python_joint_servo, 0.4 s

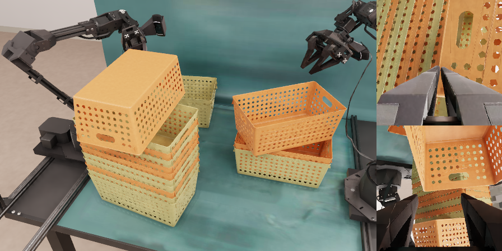R joints -63 -8 9 45 98 88, 189 -212 317, -45 54 -72, -83 -56 10, 40. L joints 62 -32 35 -64 105 25, 36 248 336, -66 -62 -42, -46 -11 88, 0. Camera -789 -166 807, 75 26 -60, 30 -95 -4
right.servo_j([-1.101, -0.146, 0.155, 0.777, 1.710, 1.540])
right.gripper.move(0.040)
left.servo_j([1.077, -0.559, 0.604, -1.110, 1.837, 0.430])
left.gripper.move(0.000)

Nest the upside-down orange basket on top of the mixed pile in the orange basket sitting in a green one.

right.servo_j([-0.871, -0.092, -0.005, 0.626, 1.655, 1.761])
left.servo_j([1.163, -0.639, 0.493, -1.014, 2.055, 0.354])
